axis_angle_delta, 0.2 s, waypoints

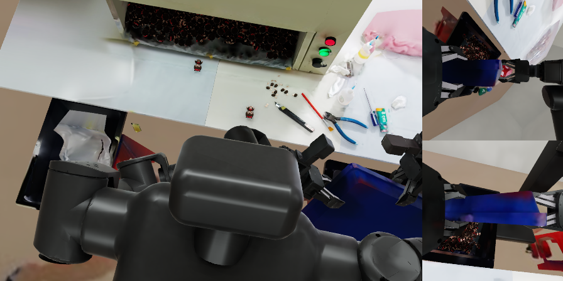R 229 -450 64, -62 17 -77, 79 17 -60, 55. L 195 -290 64, -15 -88 -45, -79 -17 60, 55. Camera -11 9 1100, 27 5 -96, 19 -98 0

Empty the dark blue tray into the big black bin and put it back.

right position: -0.3 0.2 0.4; rotation: -0.03 -0.69 -0.73 1.3; gripper: 1.4
left position: -0.1 0.1 0.1; rotation: -0.28 -0.77 -0.57 1.7; gripper: 1.4
